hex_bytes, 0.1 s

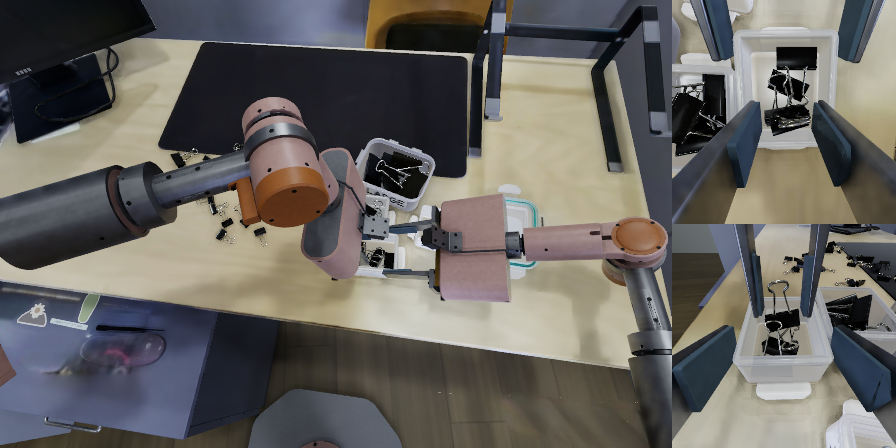R 56 524 181, -89 44 12, 13 0 99, 64. L 6 522 187, 26 97 -4, -12 0 -99, 34. Camera 569, -6 91 40, 100 6 0

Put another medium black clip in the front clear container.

8008008008008008003D7800800800800800800904
